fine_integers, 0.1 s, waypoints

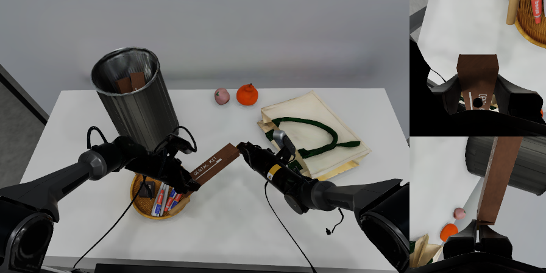R 378 -25 191, 73 59 -35, 7 45 89, 3. L 273 115 185, 7 -57 -82, 72 60 -35, 44. Camera -9 7 851, 54 10 -84, 7 -99 -8
37788,-2501,19076,6161,20683,12306,282,27258,11510,18454,10501,25328,-7524,4394

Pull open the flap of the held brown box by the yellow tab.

38186,-2744,19851,3282,20627,10725,59,27226,11510,18418,10626,25254,-7532,4128
